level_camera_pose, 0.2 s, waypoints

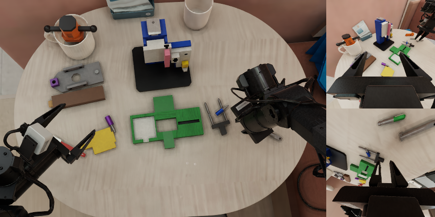R 194 849 185, -16 98 5, 56 14 -82, 21. L -186 736 170, 61 22 76, 78 0 -63, 87. Camera 910, 0 97 26, 100 0 0
R549712296484598505556514418021 L453684292561522576578500437087

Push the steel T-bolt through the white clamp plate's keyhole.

R549712296484599505556514418020 L453684292561522576578500437088
